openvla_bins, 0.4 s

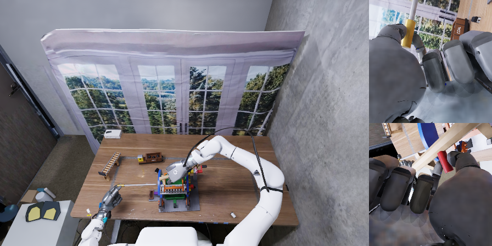R -60 315 1095, -23 30 93, 95 -13 28, 11, tips -67 -152 223, -66 -169 224, -35 -148 128, -15 -150 123, 1 -156 117. L -387 382 1176, 78 -63 3, -7 -3 100, 12, tips -53 160 216, -54 180 218, -27 155 120, -5 155 118, 13 161 109. Camera 1312, -1 -70 -71

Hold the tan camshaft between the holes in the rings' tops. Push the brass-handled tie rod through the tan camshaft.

125 133 133 137 137 145 0 128 128 128 128 128 128 128 128 128 128 128 128 128 128 128 131 128 128 135 127 126 0 128 128 128 128 128 128 128 128 128 128 128 128 128 128 128
